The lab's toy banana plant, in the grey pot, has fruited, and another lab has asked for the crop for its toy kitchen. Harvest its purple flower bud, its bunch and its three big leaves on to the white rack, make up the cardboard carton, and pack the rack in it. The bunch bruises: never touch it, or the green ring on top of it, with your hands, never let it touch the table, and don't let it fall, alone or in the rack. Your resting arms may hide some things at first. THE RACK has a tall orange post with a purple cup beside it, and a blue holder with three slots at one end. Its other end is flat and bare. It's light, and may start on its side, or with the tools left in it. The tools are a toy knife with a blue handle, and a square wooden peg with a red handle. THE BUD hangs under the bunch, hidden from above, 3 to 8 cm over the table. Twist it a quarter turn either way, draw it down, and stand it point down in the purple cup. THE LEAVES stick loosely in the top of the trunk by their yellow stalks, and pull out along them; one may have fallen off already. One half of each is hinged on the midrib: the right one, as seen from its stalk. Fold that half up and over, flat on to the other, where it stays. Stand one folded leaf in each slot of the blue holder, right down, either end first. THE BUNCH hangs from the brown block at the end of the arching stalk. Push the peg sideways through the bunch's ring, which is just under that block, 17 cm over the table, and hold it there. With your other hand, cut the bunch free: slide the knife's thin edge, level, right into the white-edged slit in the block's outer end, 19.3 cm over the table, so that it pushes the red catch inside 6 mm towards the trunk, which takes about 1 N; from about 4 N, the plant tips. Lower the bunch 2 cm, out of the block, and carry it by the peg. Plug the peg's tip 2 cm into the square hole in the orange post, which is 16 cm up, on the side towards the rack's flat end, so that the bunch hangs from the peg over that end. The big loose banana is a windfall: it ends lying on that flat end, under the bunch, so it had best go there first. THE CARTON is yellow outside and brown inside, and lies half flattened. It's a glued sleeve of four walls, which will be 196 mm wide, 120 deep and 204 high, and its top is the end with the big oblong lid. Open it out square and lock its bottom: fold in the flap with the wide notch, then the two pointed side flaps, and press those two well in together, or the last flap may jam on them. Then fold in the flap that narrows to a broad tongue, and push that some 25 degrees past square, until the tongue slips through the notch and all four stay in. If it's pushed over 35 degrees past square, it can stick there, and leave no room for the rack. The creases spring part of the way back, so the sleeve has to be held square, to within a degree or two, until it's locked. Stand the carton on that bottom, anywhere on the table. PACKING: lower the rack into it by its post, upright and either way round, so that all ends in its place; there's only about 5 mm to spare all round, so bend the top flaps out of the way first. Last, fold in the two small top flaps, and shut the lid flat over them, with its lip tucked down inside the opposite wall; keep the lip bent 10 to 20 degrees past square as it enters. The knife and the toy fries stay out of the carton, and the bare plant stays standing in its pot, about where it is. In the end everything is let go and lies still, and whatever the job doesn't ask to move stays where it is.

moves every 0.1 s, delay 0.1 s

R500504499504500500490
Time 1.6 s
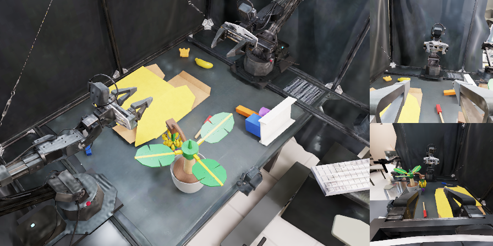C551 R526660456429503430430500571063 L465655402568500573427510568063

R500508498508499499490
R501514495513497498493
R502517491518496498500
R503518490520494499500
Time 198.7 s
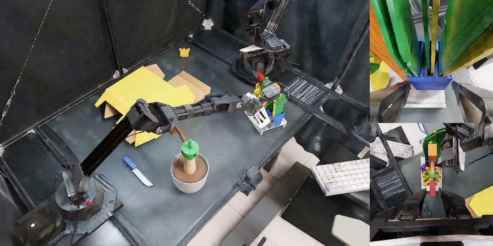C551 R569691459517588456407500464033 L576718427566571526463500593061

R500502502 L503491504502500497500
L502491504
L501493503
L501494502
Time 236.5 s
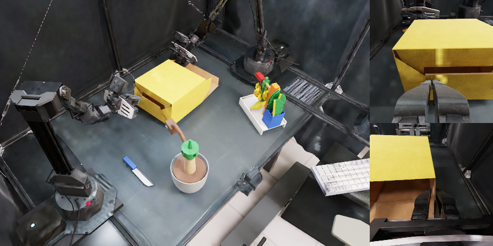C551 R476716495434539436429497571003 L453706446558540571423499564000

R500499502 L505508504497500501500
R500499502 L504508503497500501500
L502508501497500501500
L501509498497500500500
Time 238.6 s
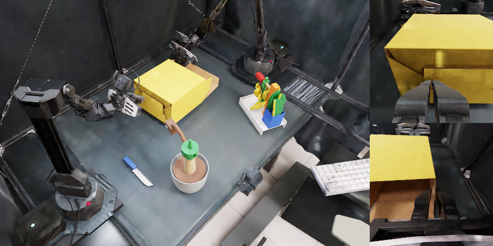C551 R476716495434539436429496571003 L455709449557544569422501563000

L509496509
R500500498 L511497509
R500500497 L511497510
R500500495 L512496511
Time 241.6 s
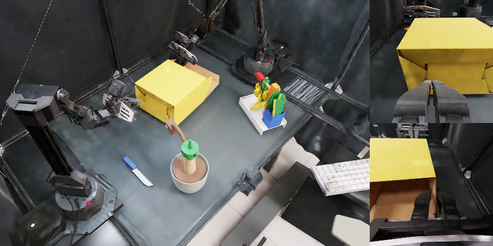C551 R476716495434539436429496570003 L451706441556540573421500561000

L485502476496501501500
L485502477496501502500
L486503480497500502500
L489505481497500501500
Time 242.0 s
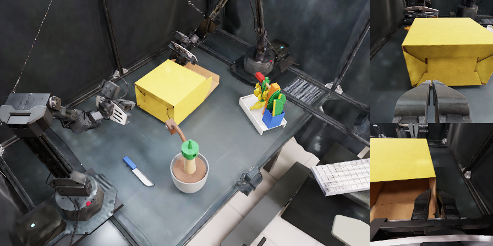C551 R476716495434539436429496570003 L447703436557541571422499563000

L491506484496500501500
L492507485496500500500
L493507485496500500500
L492507485496499500500
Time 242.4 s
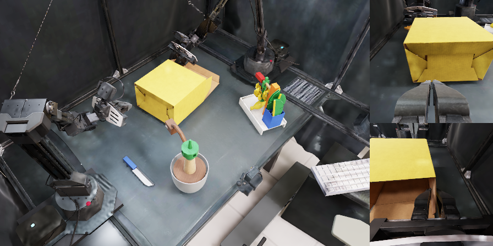C551 R476716495434539436429496570003 L445702433557542571423499563000

L493506485497499501500
L495507488497500500500
L496509490496500500500
L497510492496499500500
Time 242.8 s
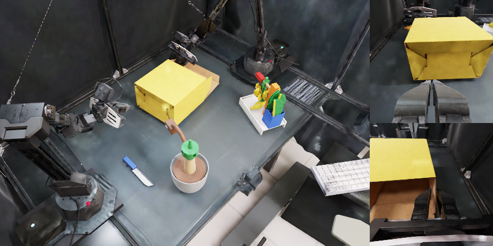C551 R476716495434539436429496570003 L443701431557542570423499564000

L498510492496499500500
L498509493496499500500
L498509492497499500500
L498507494
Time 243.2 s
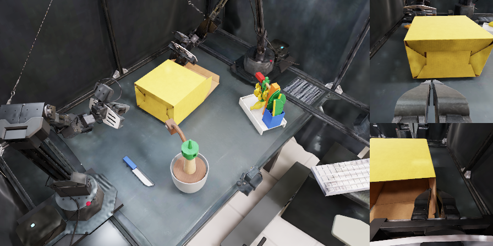C551 R476716495434539436429496570003 L443702430557543570423500563000

L498504497
L499502499
L499502499
L500502499
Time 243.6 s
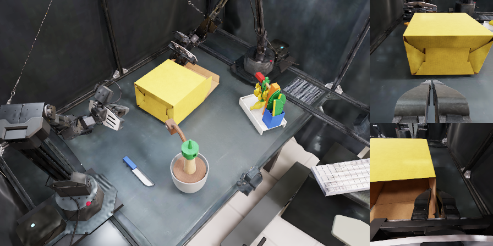C551 R476716495434539436429496571003 L443704429557544570422501563000

hold
hold
R502499496501505499498
R504497492501510499498
R506495488501510499498 L499486499
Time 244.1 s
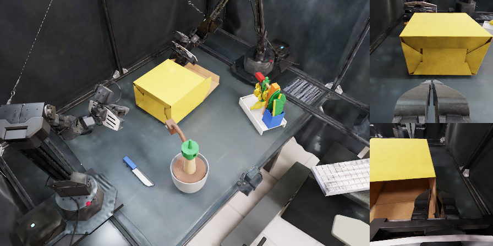C551 R476716496431540439433497574003 L443704429556544570422501563000

R506494485501508499498 L498470497
R506495487502508498498 L497457498
R504496490501506499498 L496465501503500502500
R505493489502507498498 L498465502503501502500
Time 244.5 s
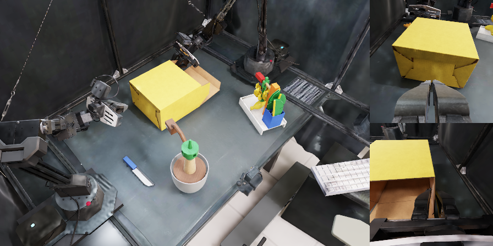C551 R478714493425542449442496581003 L442696427557545569422503563000

R506490488503508496499 L500461502502502502500
R506490487502506497499 L499464503502502502500
R507489486502508495499 L504471504503505503500
R507488487503510494499 L510477505502507502500
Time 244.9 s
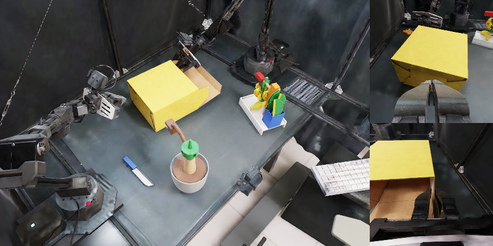C551 R479711490422547458450495586003 L443686426558545567424503564000

R508483484504511492499 L516479506502509502500
R509483483504510491499 L520482506502510502500
R509482485504510490499 L522485506501511502500
R506480485504509490499 L523486506500511501500
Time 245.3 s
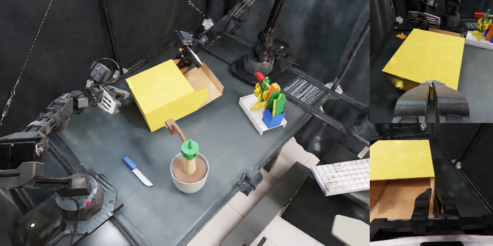C551 R483707486423557471462495592003 L447681427564546562430501571000

R506479485504508490499 L522486506500511501500
R505477485504507489499 L522486505501510501500
R505474484503507487499 L521486505501510501500
R506474483502508484499 L522486505501510501500
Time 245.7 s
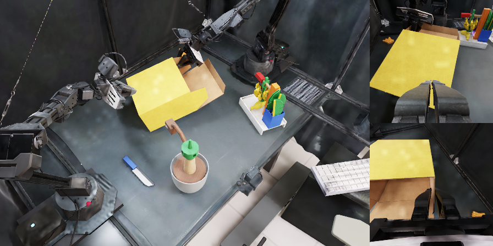C551 R486700483429568483472494596003 L454678428570548553439500580000

R507472482503507483499 L521486505500510501500
R507469482503506482499 L521486505501509501500
R506470483503506481499 L521486504501509501500
R505472484503506480499 L521486504501509501500
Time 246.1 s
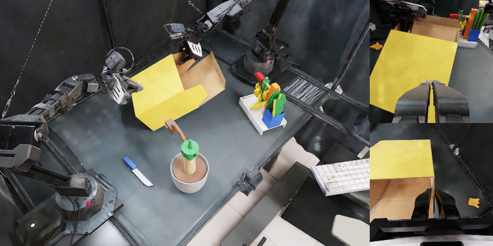C551 R489692479444583492481496598003 L460676429575549545449500586000

R505474483502505479499 L521485504501509500500
R505475484502504479499 L521485504501509500500
R505478484501504479499 L520486503500508500500
R505480485501504479499 L521486503501508501500
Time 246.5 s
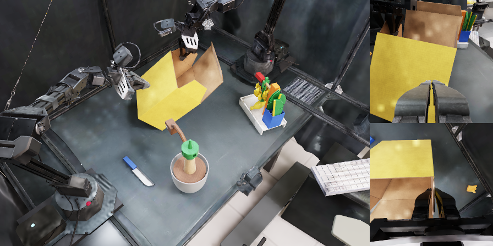C551 R492684475467595498488498599003 L466673429578550536458501591000

R504483486501504479499 L521486503501508501500
R504486487501504479499 L521485502501508501500
R504489488501505479499 L521485502501508500500
R503492490501506480499 L520485502501508500500
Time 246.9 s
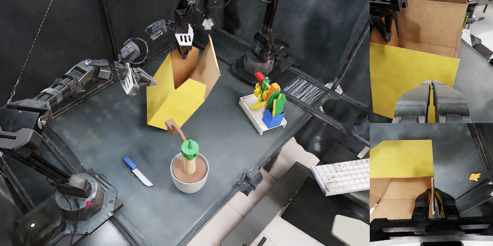C551 R494679470494600500493500600003 L472670429581552528466501594000

R503496491501506479499 L521486501501508500500
R503499491500505479499 L521485501501507500500
R504502492500505481499 L521486500501507501500
R503502492499504483499 L521485500501507501500
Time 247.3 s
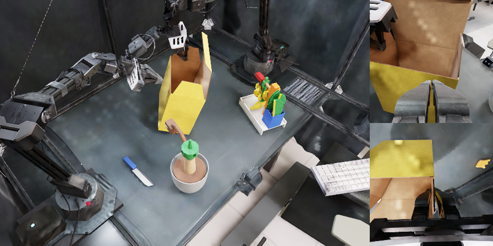C551 R496679467520598500500500600003 L478668429582553521475501597000

R502503493499503486499 L521485500501507501500
R501503494499502489499 L521485500501507500500
R499501496500502494499 L515488500502505500500
R499501497500501495499 L514488500502504500500
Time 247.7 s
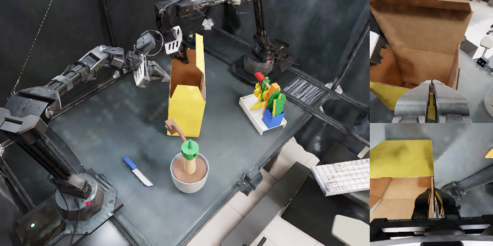C551 R498681465537593498504500600002 L484666429583555513483502598000

R499501497500501495499 L514488500502504500500
R500501496499501494499 L514487500502504499500
R500500497500501496499 L511489500502503499500
R499499498 L510489500501502499500
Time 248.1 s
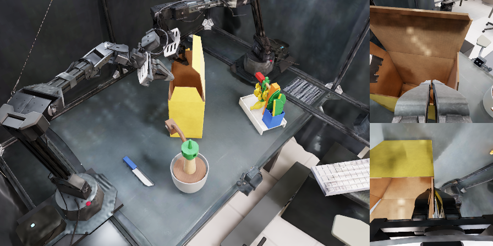C551 R498682465543590497505500600002 L487665428583555510487502599000

R499498498 L511489500501503500500
R498498499 L512488500501503500500
R499498499 L513488499502504499500
R499499499 L511489500502503499500
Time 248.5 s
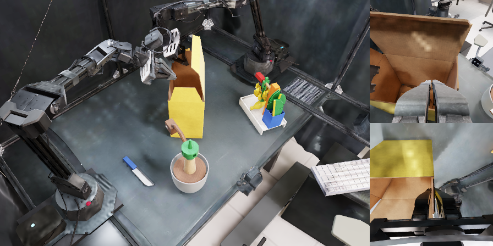C551 R498682464544590497506500600002 L489664428583556507490502599000

R499498499 L508490500
R499498499 L505490500
L505490500
L505490501
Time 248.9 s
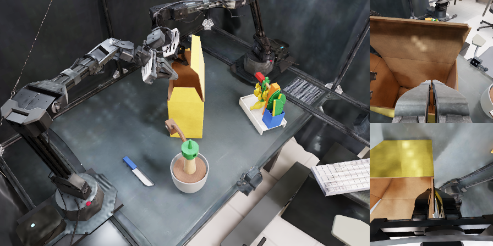C551 R498681464544590497506500600002 L490664428583556505492502600000

L505491501
L503493501
L502496500
L501496500
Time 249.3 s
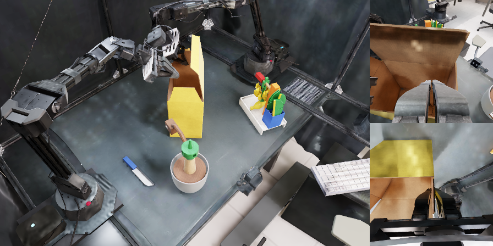C551 R498681464544590497506500600002 L491662428583555505493501600000

L501497500
L500498500
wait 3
R501501500 L514499499
R502500500500500501499 L530500497500499500500
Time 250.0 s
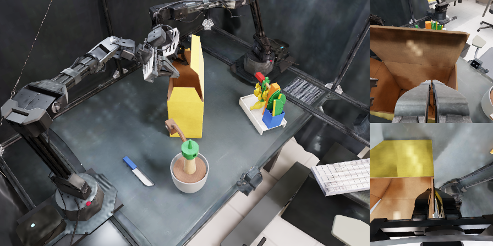C551 R498681464544590497506500600002 L492661428583555506492501600000

R503500499 L541501496
R504500500 L529503497
R504499500 L528504500
R504499500 L531504502500498501500
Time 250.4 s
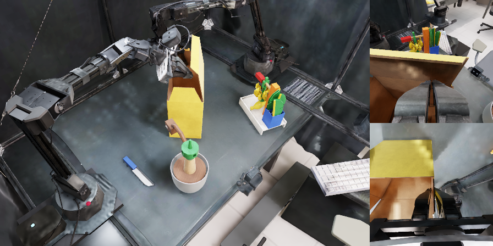C551 R497682464544590497506500600003 L503661426584555506492501600000

R504499500 L527504501
R503498500 L527503499
R502499500 L528502501
L532506500
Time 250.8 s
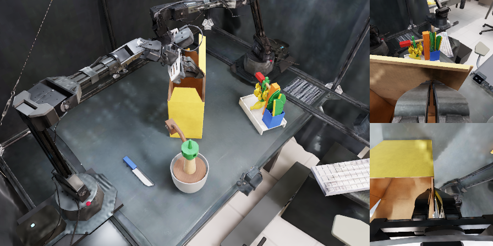C551 R498682464544590497506500600002 L512661426583555508490501600000

L534509499
L532515499
L531519498
L528523498
